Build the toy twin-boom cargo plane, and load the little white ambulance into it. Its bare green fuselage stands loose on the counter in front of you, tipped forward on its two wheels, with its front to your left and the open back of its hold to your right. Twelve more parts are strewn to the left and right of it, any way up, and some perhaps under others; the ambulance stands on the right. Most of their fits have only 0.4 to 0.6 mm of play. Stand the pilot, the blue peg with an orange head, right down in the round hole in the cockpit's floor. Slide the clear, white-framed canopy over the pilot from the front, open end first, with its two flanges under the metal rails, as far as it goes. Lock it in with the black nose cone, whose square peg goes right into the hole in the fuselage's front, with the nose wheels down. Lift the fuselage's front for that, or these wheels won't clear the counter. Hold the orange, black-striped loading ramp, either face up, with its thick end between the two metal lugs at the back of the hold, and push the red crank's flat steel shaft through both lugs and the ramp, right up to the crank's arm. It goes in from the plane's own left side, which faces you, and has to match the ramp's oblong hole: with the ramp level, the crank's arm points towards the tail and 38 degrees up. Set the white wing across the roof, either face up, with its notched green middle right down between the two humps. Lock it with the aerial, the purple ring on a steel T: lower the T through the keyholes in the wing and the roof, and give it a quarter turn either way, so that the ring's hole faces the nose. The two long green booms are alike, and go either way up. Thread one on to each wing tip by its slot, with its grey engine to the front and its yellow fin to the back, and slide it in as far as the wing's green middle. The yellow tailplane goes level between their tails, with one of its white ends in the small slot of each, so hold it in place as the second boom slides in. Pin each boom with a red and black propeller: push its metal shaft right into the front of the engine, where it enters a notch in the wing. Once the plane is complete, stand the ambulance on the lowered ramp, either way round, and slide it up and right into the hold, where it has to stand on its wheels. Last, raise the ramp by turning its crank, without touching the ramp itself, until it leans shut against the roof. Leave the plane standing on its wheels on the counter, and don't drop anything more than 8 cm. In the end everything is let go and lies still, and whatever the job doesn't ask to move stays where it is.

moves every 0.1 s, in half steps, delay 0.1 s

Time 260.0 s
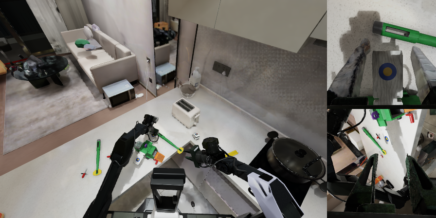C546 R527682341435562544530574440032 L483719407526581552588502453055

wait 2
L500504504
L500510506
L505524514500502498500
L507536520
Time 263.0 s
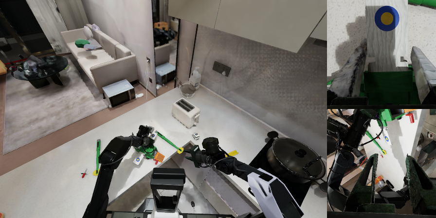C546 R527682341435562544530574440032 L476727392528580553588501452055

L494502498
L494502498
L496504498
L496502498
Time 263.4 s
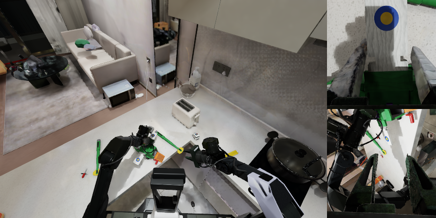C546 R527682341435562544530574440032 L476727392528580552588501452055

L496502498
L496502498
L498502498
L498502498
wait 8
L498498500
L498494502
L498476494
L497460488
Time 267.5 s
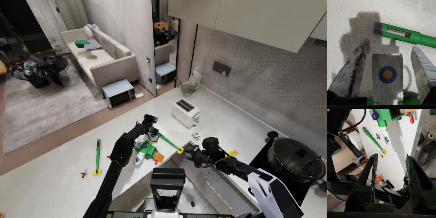C546 R527682341435562544530574440032 L483720408526581553588502453056

L505538516
L503534514
L496524504
L492520494
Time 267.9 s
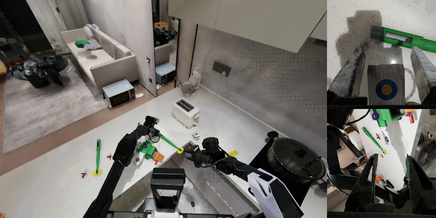C546 R527682341435562544530574440032 L485726410527581552588501452056

L485512485
L483500481
L481494479
L481494477
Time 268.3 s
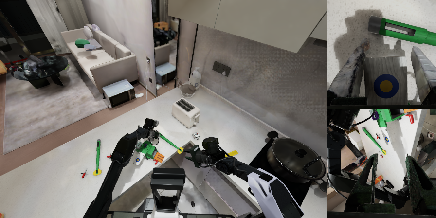C546 R527682341435562544530574440032 L484729407527581552588501452056

L481496477
L481496477
L481494477
L479494477
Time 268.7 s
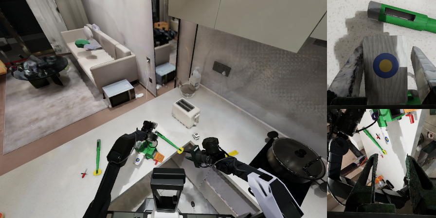C546 R527682341435562544530574440032 L481729402527581552588501452056

L481496477
L481496477
L481496477
L481494477
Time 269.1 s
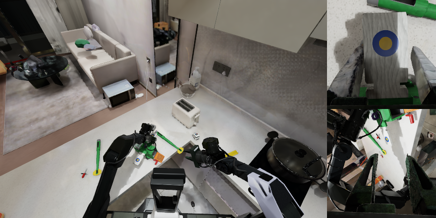C546 R527682341435562544530574440032 L478729397527581552588501452056

L481494477
L481496477
L483496485
L487496491
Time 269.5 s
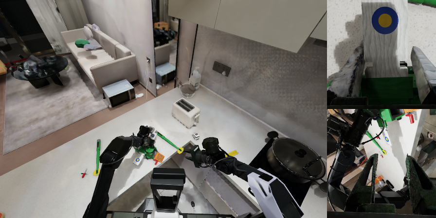C546 R527682341435562544530574440032 L476729392527581552588501452056

L492494498
L494496500
L494498500
L494498500
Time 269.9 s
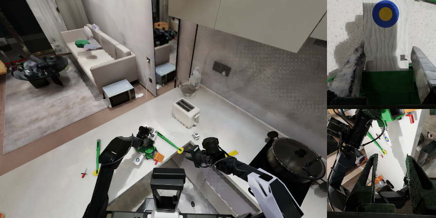C546 R527682341435562544530574440032 L475729391527581552588501452056

L494498502
L494498502
L496498502
L496498502
L496498502
hold
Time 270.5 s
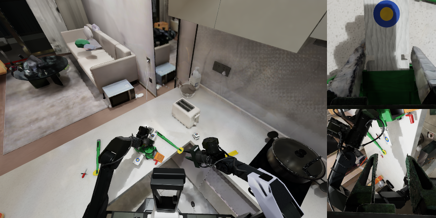C546 R527682341435562544530574440032 L475729391528581552588501453056

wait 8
L500498500
L500496500
L498480492
L495466486
L500446496
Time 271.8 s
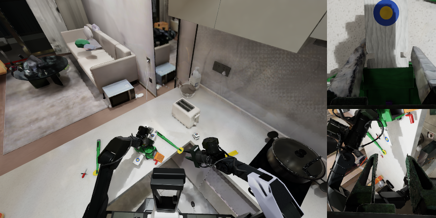C546 R527682341435562544530574440032 L475727391527581552588501453056

L508436508
L526446539
L544460560
L548496569
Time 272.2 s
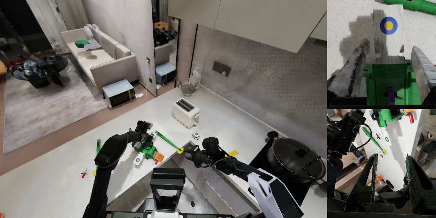C546 R527682341435562544530574440032 L475715395526581553589502454056

L546528565498502500500
L537536546
L528532528
L519518509
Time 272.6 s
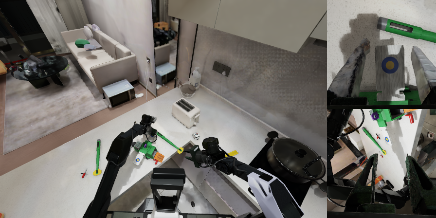C546 R527682341435562544530574440032 L480718406526581553589502454056

L516508501
L514506497
L514504495
L514506495
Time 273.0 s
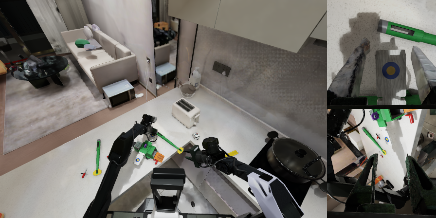C546 R527682341435562544530574440032 L480718408526581553589502454056

L514508495
L512506495
L510506495
L508502498
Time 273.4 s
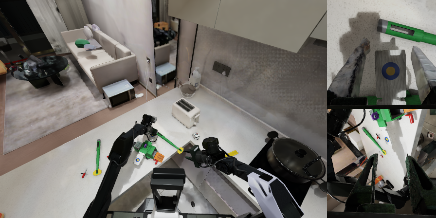C546 R527682341435562544530574440032 L481719407526581553589502454056

L504498500
hold
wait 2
L504504502
L506510506
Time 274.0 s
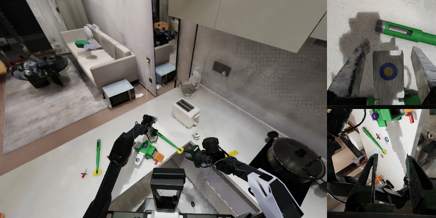C546 R527682341435562544530574440032 L481719407526581553588502453056

L511524511
L511534515498498500500
L507536516
L503534514
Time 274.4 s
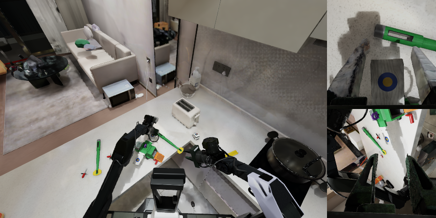C546 R527682341435562544530574440032 L483723410527581553589501454056

L498526504
L494522494
L489514483
L487502481
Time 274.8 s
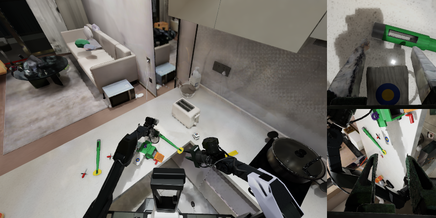C546 R527682341435562544530574440032 L484729410526581552589501454056

L487492479
L484492475
L482494473
L482494473
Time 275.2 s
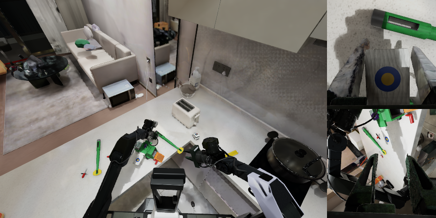C546 R527682341435562544530574440032 L482730405526581552589501454056

L482494475
L482494475
L484494475
L484494473
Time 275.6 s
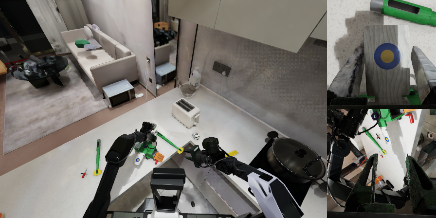C546 R527682341435562544530574440032 L479730400526581552589501454056

L484494473
L482494475
L484494475
L484494475
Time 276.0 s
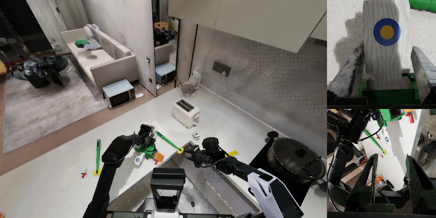C546 R527682341435562544530574440032 L477730395526581552589501454056

L487494481
L489494489
L494496494
L496498496
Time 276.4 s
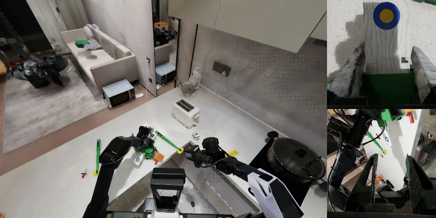C546 R527682341435562544530574440032 L475729392526581552589501454056

L496498498
L496498498
L496498498
L496498498
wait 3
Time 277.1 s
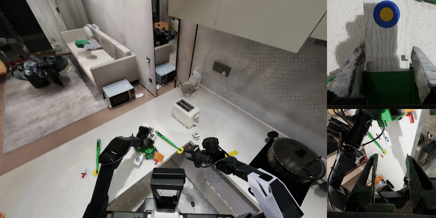C546 R527682341435562544530574440033 L475729392527581552589501454056

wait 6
L500496500
L500492500
L498476494
L495462490
L502442500
L507432512
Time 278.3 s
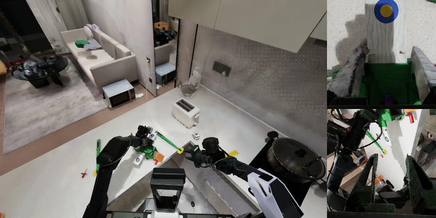C546 R527682341435562544530574440033 L474725390526582551589501454056

L523442543
L534454566
L539492576
L536524570500500502500
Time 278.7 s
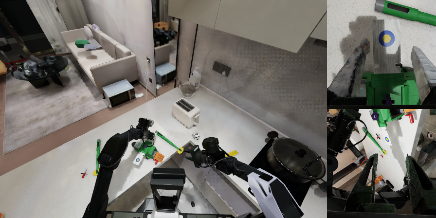C546 R527682341435562544530574440033 L477714398527581553589501454056

L527532550
L520528535
L511514515
L506504508
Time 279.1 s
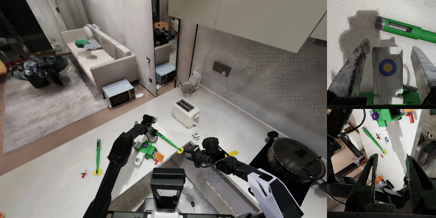C546 R527682341435562544530574440033 L481719406526582552589501454056

hold
hold
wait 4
R497512510506494498511 L502496500498496496500
R493524520510488495511 L500492498493492490500
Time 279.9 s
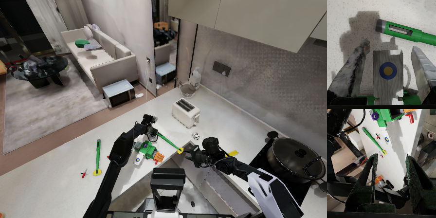C546 R527681342435561544531575441034 L481719407526581552589501455056

R485552551523476489507 L498486494487478479500
R480578575533468482500 L492480492480468469500
R476602596537464480500 L487476491476462465500
R474618600537462476500 L486468493474458461500
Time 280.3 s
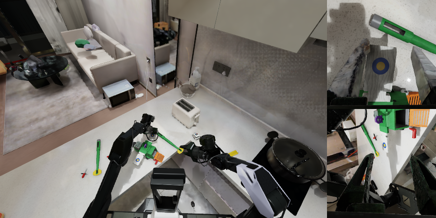C546 R523687351430556545546583468043 L481717405530583548594482472056

R474624606539460476500 L488468493474458459500
R472626604539460476500 L486474493476458461500
R474630604537460476500 L486480493476458461500
R474632602537460476500 L485482491474460461500
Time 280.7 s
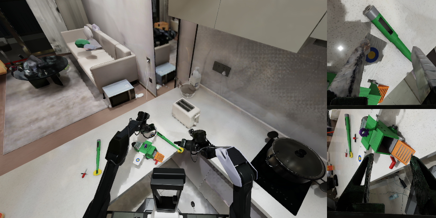C546 R518704370426553542563577512043 L479713404539581543588454507056

R476630602537460476500 L483488489474460461500
R476632598537460476500 L483490491474458461500
R477624588533464478500 L485492489474458461500
R481618579527468480500 L485494489474458461500
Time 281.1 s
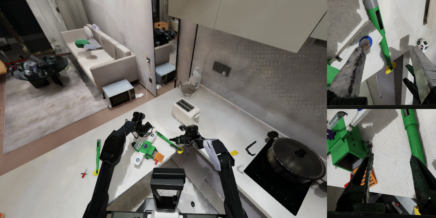C546 R513721390423552537564555554043 L477711402549577541565437542056

R487594551515478487500 L485500487474458461500
R494570530508488492500 L485502487474458459500
R498546508500494496500 L485506487476462463500
R500522504 L485508489476464467500
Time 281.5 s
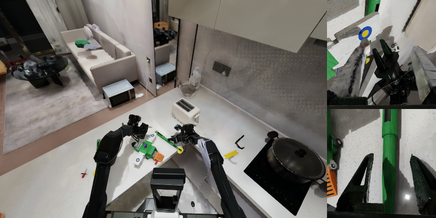C546 R510734399423554533559542569043 L475711400557570543529434569056

R502510500 L490506493482474475500
R502504500 L494502494491486485500
L496498496498494492500
L498494498
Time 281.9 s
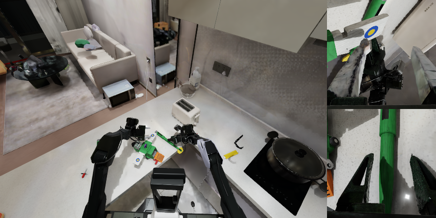C546 R510735399423555532559543569043 L473713399559566545508439579056

L500494500
L500494500
L500494500
L500494500
L500496500
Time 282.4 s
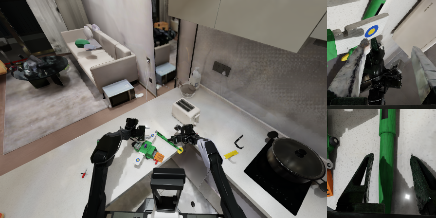C546 R510735399423555532559543569043 L473713399560566546507439579056

hold
hold
hold
R500498496506500496500
R500496492512500491500
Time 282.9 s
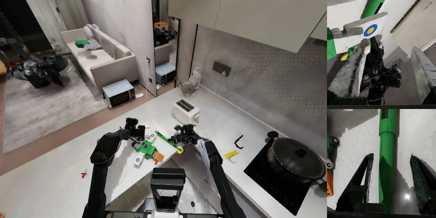C546 R510736399423555532559542569043 L473713399560566546507439579056

R503492482521502483500
R503484476529502476500
R498478474525500480500
R495472482519498489500
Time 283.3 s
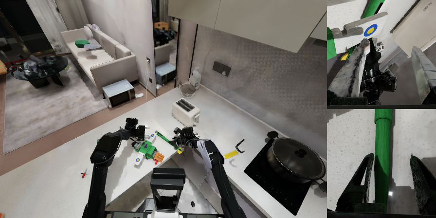C546 R513738396431560541564525572043 L473713399560566546507439579056

R498478492510500495500
R498486498
R498492500
R498494500
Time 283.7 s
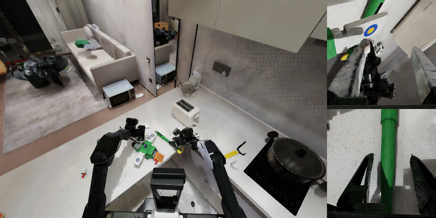C546 R513735395433560544565518574043 L473713399560566546507439579056

R496494500
R496496500
R496496500
hold
hold
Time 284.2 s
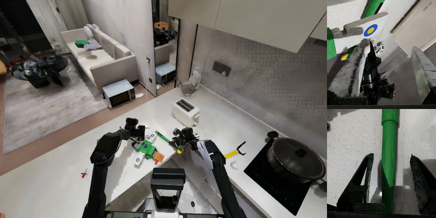C546 R512735395433560544565518574043 L473713399560566546507439579056

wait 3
R494506504
R488512509
R477524513
R469538516
R469542514
